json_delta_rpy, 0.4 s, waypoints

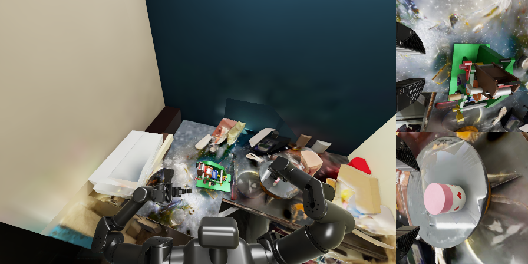R 456 -465 240, 34 -38 -86, 76 64 1, 82. L 364 144 217, 39 -52 -76, -22 -86 47, 37. Camera -75 76 1192, 70 -1 -71, -2 -100 0

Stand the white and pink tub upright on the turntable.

{"done": true}
